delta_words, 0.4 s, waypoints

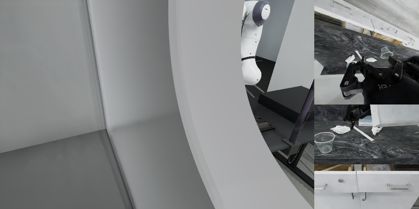R 46 514 862, -34 82 -46, 71 -11 -70, 87. Camera 685, 0 49 87, 100 0 0

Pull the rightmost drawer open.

R left 20 down 37 away 85 tipaway 13 cw 20 tipright 9 close 1
